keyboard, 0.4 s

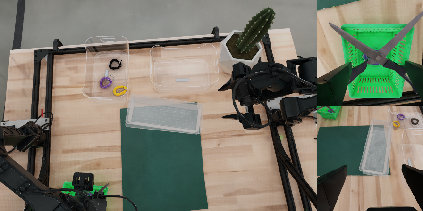R 189 708 225, -68 73 -5, -6 1 100, 80. L -243 867 -66, -1 100 -1, -7 -1 -100, 73. Camera 966, -1 96 29, 100 1 0

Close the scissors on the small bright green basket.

L> f21 x1
